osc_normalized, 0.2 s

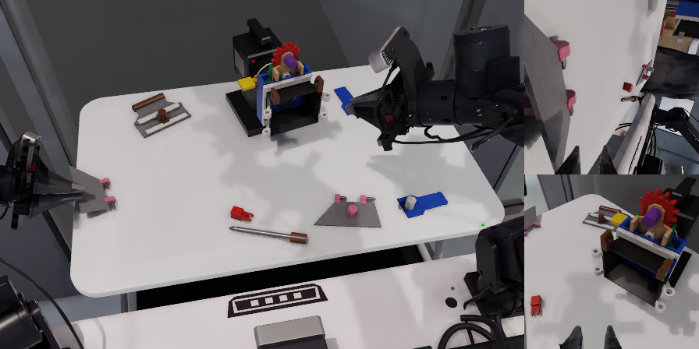R 249 -163 202, 60 66 -45, 74 -67 0, 12. L 293 277 54, 1 -91 -40, 11 -40 91, 16. Camera -271 78 698, 64 -12 -76, -19 -98 0

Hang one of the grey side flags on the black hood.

[0.000, 0.000, 0.000, 0.000, 0.000, 0.000, 0.76, 0.000, -0.005, -0.005, -0.007, -0.007, -0.004, 1.00]
